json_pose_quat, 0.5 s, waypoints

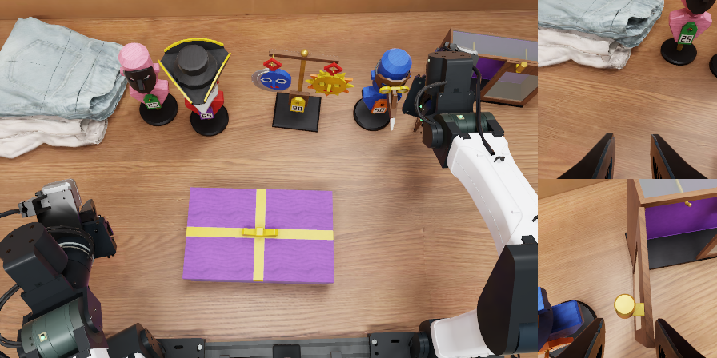R 450 -281 170, 67 -28 -69, -38 -93 0, 30. L 234 321 205, 81 15 -57, 19 -98 1, 22. Camera 34 33 899, 33 -1 -94, -2 -100 0
{"right": {"position": [0.450, -0.281, 0.170], "rotation": [0.077, 0.902, -0.177, 0.387], "gripper": 0.030}, "left": {"position": [0.234, 0.321, 0.205], "rotation": [0.041, -0.882, -0.087, -0.461], "gripper": 0.022}}

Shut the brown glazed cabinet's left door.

{"right": {"position": [0.464, -0.284, 0.171], "rotation": [0.077, 0.898, -0.178, 0.396]}, "left": {"position": [0.235, 0.321, 0.204], "rotation": [0.042, -0.882, -0.086, -0.461]}}
